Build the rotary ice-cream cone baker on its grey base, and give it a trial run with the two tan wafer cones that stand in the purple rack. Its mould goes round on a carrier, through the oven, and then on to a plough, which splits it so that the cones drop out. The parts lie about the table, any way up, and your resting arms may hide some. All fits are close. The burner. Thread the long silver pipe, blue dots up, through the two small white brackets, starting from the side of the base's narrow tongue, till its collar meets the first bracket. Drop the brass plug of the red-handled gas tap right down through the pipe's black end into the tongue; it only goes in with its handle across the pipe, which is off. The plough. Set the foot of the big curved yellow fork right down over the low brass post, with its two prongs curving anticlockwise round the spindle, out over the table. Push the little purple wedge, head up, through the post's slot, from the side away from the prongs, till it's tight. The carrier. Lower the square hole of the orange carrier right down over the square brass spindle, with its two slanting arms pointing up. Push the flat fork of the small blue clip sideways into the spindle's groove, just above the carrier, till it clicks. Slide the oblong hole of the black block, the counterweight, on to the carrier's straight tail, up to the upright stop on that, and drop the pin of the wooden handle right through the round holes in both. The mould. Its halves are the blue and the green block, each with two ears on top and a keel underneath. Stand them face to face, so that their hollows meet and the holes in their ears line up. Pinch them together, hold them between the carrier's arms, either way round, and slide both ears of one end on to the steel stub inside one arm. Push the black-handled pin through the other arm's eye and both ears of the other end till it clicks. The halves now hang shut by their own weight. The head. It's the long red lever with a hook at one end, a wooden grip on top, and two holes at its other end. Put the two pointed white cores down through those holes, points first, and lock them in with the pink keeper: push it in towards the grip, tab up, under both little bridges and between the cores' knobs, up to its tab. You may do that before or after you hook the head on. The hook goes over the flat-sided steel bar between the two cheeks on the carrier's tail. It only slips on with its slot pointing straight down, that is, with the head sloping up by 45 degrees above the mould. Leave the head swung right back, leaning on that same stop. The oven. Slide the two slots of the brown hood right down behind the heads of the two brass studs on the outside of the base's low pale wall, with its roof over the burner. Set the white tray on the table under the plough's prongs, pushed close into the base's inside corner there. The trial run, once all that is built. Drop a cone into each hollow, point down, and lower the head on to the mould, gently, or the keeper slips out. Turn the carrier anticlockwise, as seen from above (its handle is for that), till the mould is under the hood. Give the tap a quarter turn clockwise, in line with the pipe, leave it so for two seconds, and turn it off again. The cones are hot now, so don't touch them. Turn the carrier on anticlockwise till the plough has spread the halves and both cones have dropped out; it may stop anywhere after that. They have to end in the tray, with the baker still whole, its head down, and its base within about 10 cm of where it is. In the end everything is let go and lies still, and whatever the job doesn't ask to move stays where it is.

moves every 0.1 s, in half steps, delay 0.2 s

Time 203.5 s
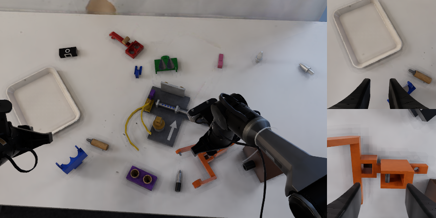C564 R532698317502600497584500555047 L416658313491583556599504510021

R494480504501454512500 L499490520506498500500
R494480504501456512500 L499490520506498500500
R494480506503456512500 L499490518506498500500
R494480506505454514500 L499490520506500500500
